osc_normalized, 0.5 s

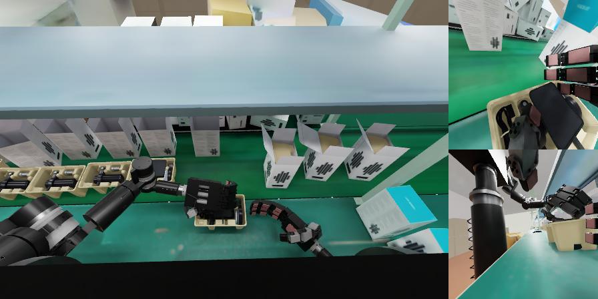R 316 -208 144, 32 58 75, 27 70 -66, 117, tips -38 85 166, 67 210 227, 65 235 200, 61 256 169. L 468 12 116, -46 -38 -80, -55 83 -8, 58, tips -30 -97 155, 0 -176 183, -31 -175 143, -30 -194 115. Base. Camera 114 -1 938, 61 -2 -79, -3 -100 1

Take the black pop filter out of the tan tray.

[0.000, 0.000, 0.000, 0.000, 0.000, 0.000, -1.00, 0.000, 0.000, 0.000, 0.000, 0.000, 0.000, 0.000, 0.000, 0.000, 0.000, 0.000, 0.000, -0.002, -0.001, 0.183, 0.000, -0.004, -0.003, 0.07, -0.006, 0.001, -0.003, 0.000, 0.000, 0.000, 0.000, 0.000, 0.000, 0.000, 0.000, 0.000, 0.000, 0.000, 0.000]
